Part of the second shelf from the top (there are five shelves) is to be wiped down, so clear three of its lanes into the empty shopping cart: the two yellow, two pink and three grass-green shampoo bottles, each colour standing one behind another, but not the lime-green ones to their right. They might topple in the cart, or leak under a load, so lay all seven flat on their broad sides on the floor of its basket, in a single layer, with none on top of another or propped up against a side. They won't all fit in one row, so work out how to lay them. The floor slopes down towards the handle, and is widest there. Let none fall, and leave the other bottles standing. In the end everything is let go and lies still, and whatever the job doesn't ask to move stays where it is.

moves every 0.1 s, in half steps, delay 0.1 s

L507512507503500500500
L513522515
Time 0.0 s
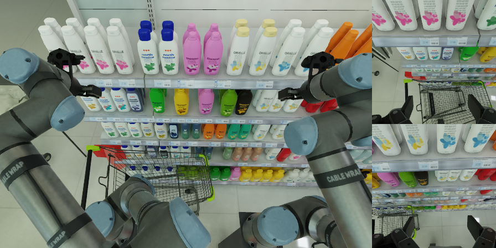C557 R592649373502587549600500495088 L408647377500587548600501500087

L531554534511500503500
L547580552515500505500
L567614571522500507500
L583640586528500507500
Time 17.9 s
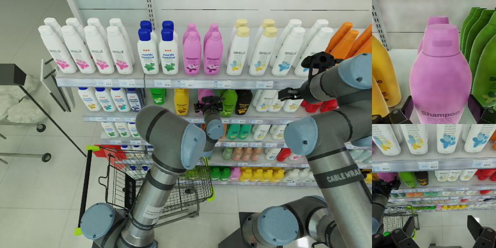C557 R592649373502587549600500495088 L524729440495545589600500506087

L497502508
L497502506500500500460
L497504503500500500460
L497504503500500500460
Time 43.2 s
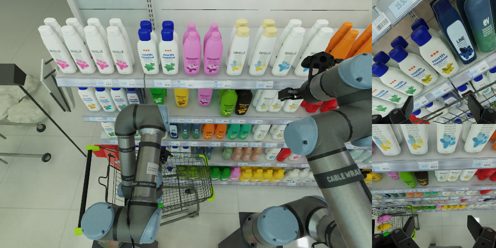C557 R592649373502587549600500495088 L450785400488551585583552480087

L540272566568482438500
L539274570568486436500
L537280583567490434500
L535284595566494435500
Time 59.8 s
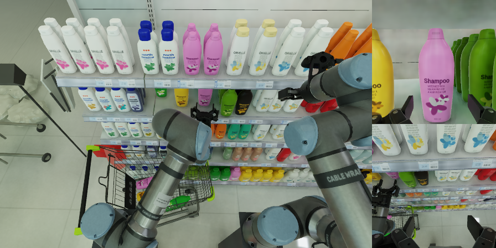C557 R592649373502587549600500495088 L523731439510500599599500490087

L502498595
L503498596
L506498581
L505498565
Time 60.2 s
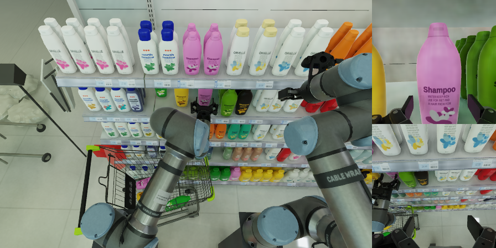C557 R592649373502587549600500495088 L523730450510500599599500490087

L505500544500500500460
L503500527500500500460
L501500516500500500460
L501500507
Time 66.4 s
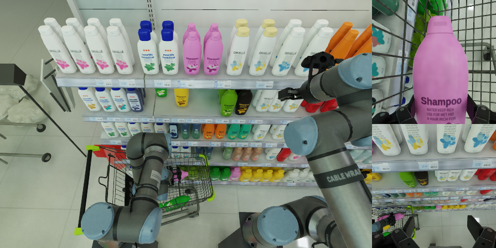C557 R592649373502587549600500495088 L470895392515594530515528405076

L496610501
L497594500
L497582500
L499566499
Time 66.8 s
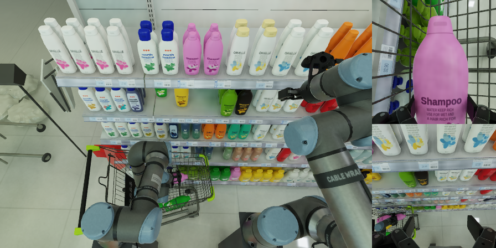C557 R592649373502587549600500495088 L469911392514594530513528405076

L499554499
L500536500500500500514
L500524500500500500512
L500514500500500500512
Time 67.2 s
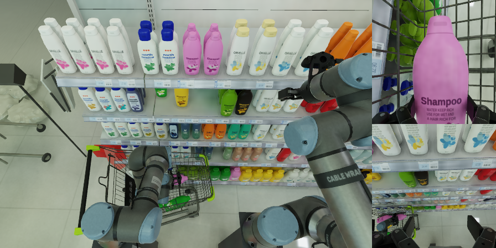C557 R592649373502587549600500495088 L469918392514594530513528405076

L500506500500500500512
L500504500500500500512
L500502497
hold
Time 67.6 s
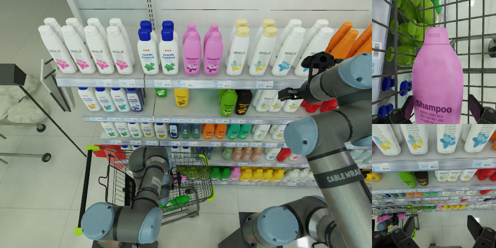C557 R592649373502587549600500495088 L469919393514594530513528405087

hold
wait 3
L501488499
L500476497
L500460497
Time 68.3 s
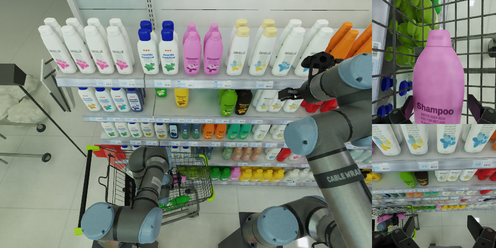C557 R592649373502587549600500495088 L469919392514594530513528405087

L501446499
L501432499
L502422496
L503404494
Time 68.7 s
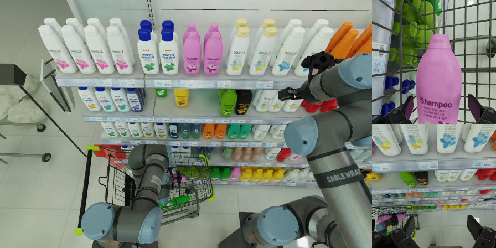C557 R592649373502587549600500495088 L469913391514595530513528405087

L505390493499498499500
L508368490496494496500
L510352491495490491500
L516326494499484487500
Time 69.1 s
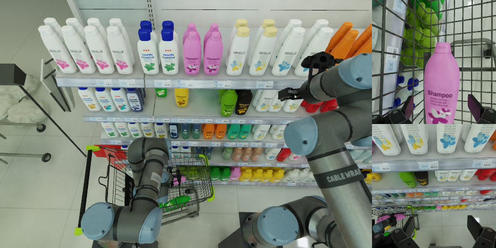C557 R592649373502587549600500495088 L469903390514595529513528405087

L520308498507478483500
L524286505518472481500
L528270513527466479500
L532260520535462476500
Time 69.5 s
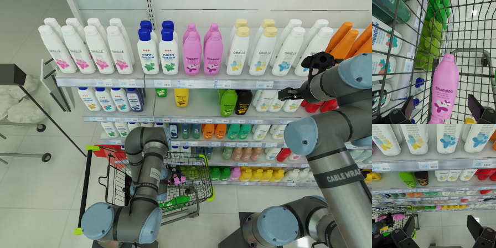C557 R592649373502587549600500495088 L471879390517593532523528407087

L534254526541458474500
L535252533547456471500
L535252539551456470500
L536252543553454466500
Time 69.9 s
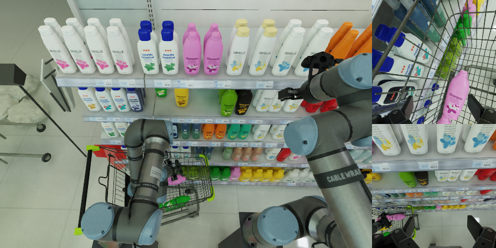C557 R592649373502587549600500495088 L475851393519585550542539418087

L535254544554454465500
L536254546556454460500
L534254547556456458500
L533254548555456453500
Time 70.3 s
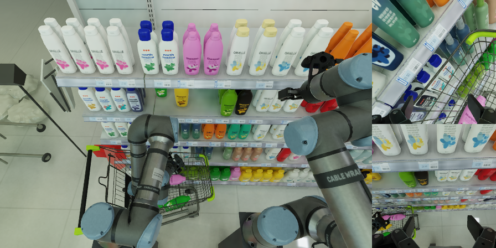C557 R592649373502587549600500495088 L478825397518571568559547435087

L533254548555458450500
L533254551554458446500
L533256551554460443500
L533256554553462439500
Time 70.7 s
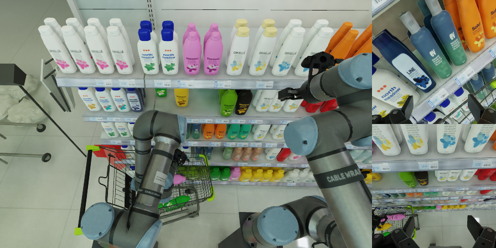C557 R592649373502587549600500495088 L483793404515547587580545462087

L531258555553464436500
L529260562552468435500
L529262571552470432500
L527280589549474435500
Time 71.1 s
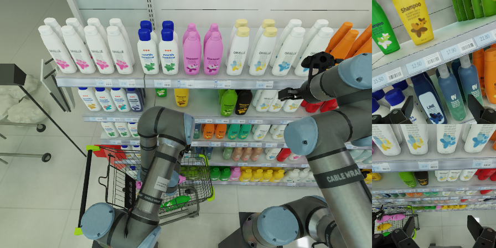C557 R592649373502587549600500495088 L486764411510524597594529484087

L524296605543478437500
L519350617532484452500
L515398627522490467500
L511438611512494481500
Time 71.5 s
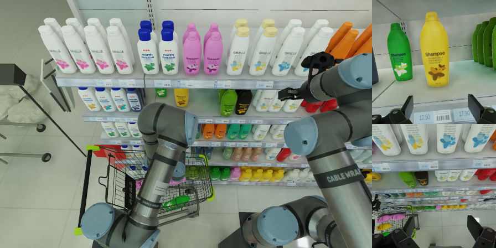C557 R592649373502587549600500495088 L489741423503505600600506496087

L505466595508498490500
L502480565
L502488541
L502492523
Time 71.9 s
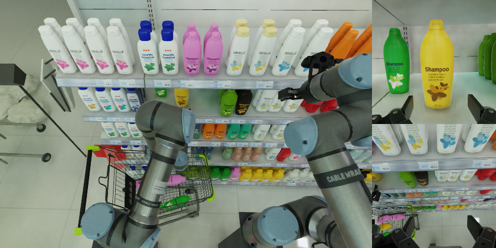C557 R592649373502587549600500495088 L490736434502501600600501498087

L501494513
L501496507
L501496504
L500496503
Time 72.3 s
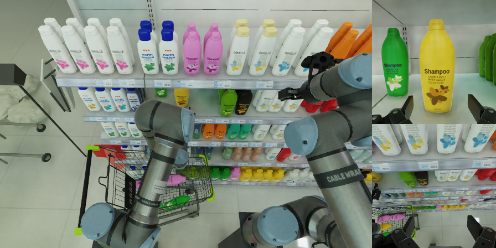C557 R592649373502587549600500495088 L490736436502500600600500498087

hold
hold
hold
hold
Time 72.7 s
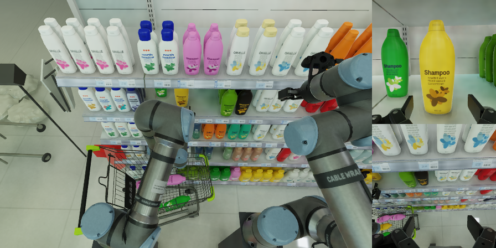C557 R592649373502587549600500495088 L490735437502500600600500498087

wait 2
L499500514500502500500
L498500531500504500500
L498498561500510500500
L497498586500514500500
L499498595500512500500
L501500596500510500500
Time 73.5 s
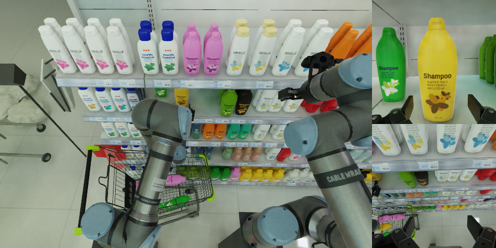C557 R592649373502587549600500495088 L490735443505500600600500495087

L503502581
L502504565
L502504544499502501460
L503504527499500501460
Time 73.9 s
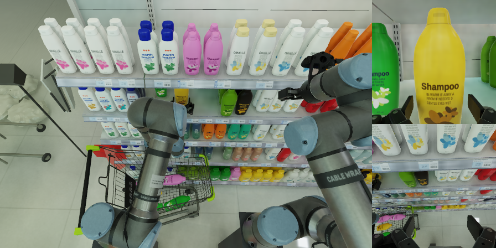C557 R592649373502587549600500495088 L490734453509499600600500491087

L501504516499500501460
L501504507
L500504503500500500460
L500504503500500500460
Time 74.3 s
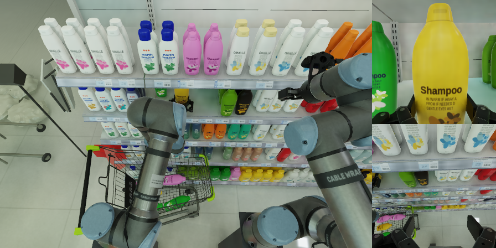C557 R592649373502587549600500495088 L490734455509500600600500491075

L500504500500500500460
L500504500500500500460
L500504500
L500504500
L500504500
L499492490
L498480483
L496478447
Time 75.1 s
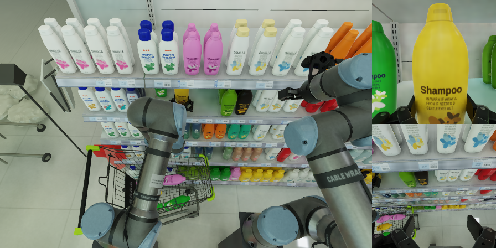C557 R592649373502587549600500495088 L490734455509499600600500491075

L493476415
L492476386
L490480366
L488482352
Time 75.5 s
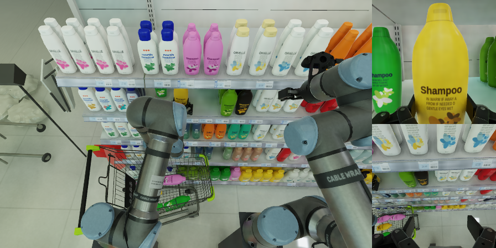C557 R592649373502587549600500495088 L489732447509500600600500491075

L487484342
L485502328497502506490
L481522315492502512490
L480568322483508526490
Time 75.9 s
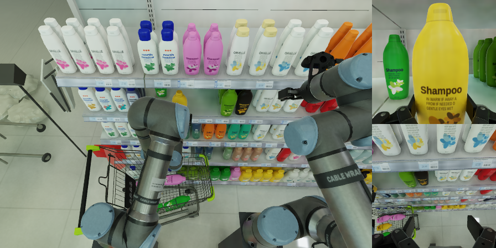C557 R592649373502587549600500495088 L488732432509500600600501491075

L479612333473512538490
L478654359463518549490
L479680379457522557490
L478698398453526558490
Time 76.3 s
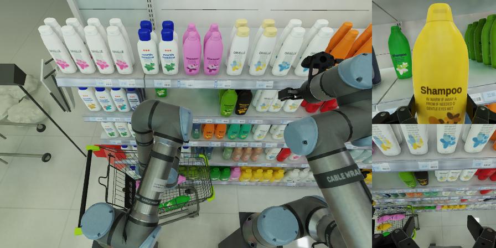C557 R592649373502587549600500495088 L485744409512512598598514486075

L478710412452528560490
L477716424450532558490
L477722429448534555490
L476724435448536553490
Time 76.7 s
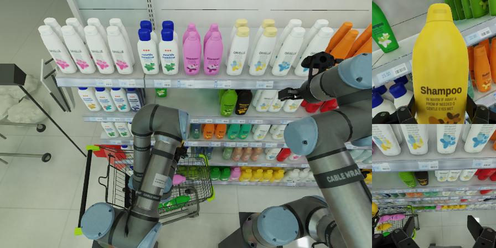C557 R592649373502587549600500495088 L483765400516532593591531473075

L476726438447538548490
L476726441445540544490
L476728444445542541490
L476728444444542537490
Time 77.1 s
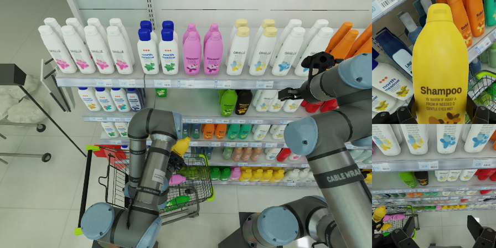C557 R592649373502587549600500495088 L480796392520559578575542449075

L476728444444542534490
L475728445443542530490
L475728445443542527490
L475726445444542524490
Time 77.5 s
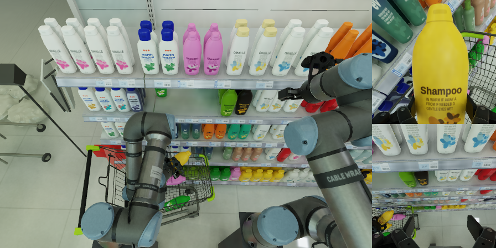C557 R592649373502587549600500495088 L477824385522578558558538428075

L473726446444542521490
L474718448445540517490
L474710451448538514490
L478684458456532510490
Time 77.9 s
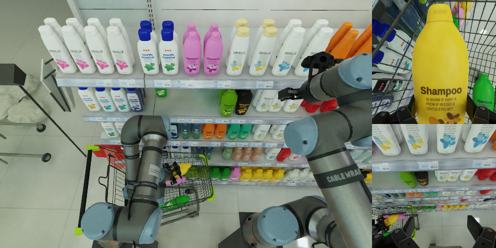C557 R592649373502587549600500495088 L474851379522591535542523412075

L481662464461528508490
L486624472471522507490
L488594478477516504490
L492560485486510502490
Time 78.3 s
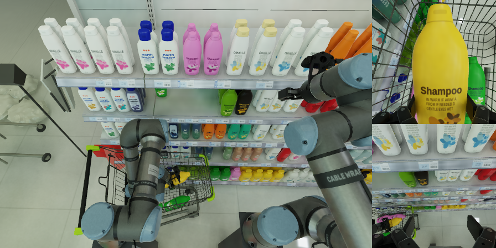C557 R592649373502587549600500495088 L471870375521596517531510405075

L495536491491506502490
L497518497
L499508499
hold
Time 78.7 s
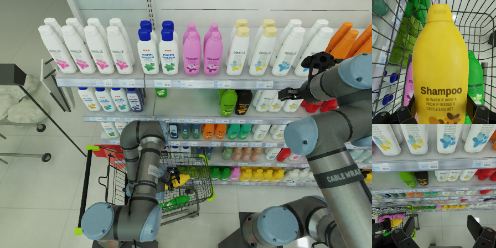C557 R592649373502587549600500495088 L471877373521597511526505404075

hold
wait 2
L500516497497502500490
L497532494496504501490
L493574490489510502490
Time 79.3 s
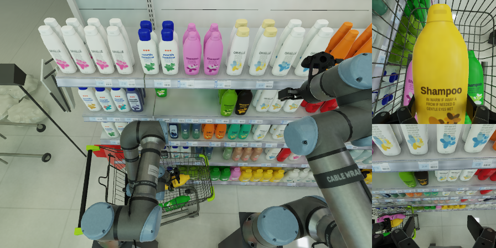C557 R592649373502587549600500495088 L470878373520597510526505404075

L488610484483516505490
L487636482481516506490
L485652481483516505490
L489648485487512504490
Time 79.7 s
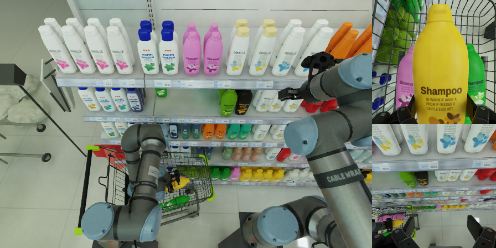C557 R592649373502587549600500495088 L470887372519598504522500402075

L492642488491510502490
L495624491496506501490
L496610496
L497592497
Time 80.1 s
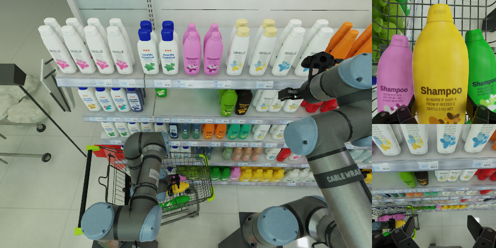C557 R592649373502587549600500495088 L469906370518598498516495401075

L497580500
L499564501
L499554501
L499536501500500500514
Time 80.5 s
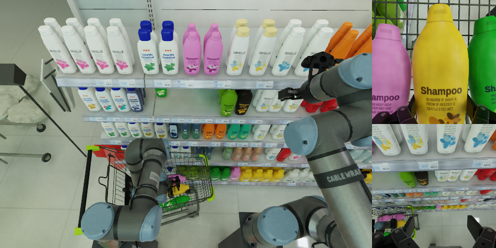C557 R592649373502587549600500495088 L468916370518598498515495401075

L500524500500500500508
L500514500500500500508
L500506500500498500508
L500504500500498500508
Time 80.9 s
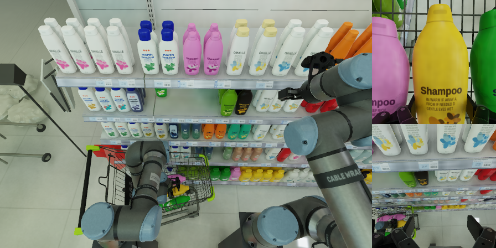C557 R592649373502587549600500495088 L468920370518598498515495401075

hold
hold
hold
hold
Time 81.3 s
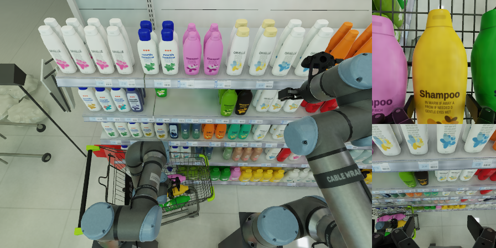C557 R592649373502587549600500495088 L468920370518598498516495401083

hold
L499488501
L499476501
L499462501
L500450503
L498438504
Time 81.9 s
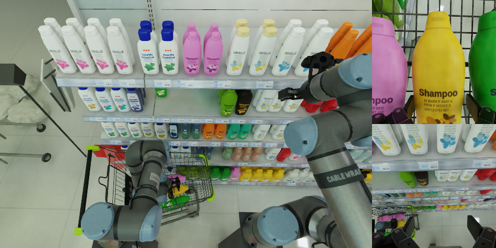C557 R592649373502587549600500495088 L468919369518598498516495401083

L498428504
L500412506
L498398507
L498380513504496499500
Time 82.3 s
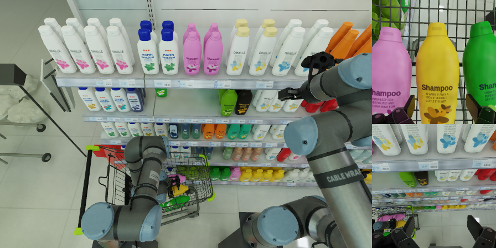C557 R592649373502587549600500495088 L468910370518598498516495401083

L499366517506492497500
L499344525513484496500
L498326531519478497500
L498304540527470494500
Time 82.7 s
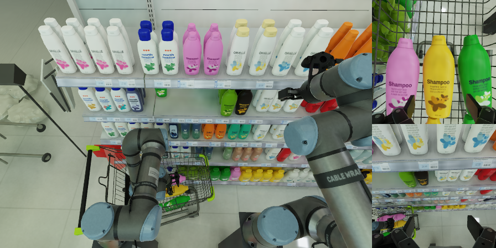C557 R592649373502587549600500495088 L468898371518598500518497402083

L499288547534464493500
L499276552541460492500
L499268555546456491500
L498262558549454488500
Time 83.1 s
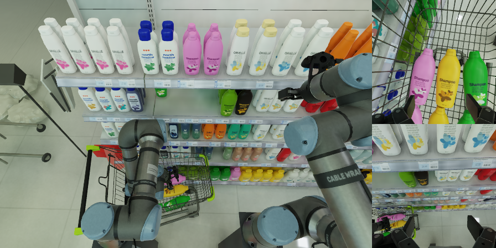C557 R592649373502587549600500495088 L468871377519597516533509406083

L497260559550452487500
L494260559552450486500
L494260559552448483500
L494260559552448480500
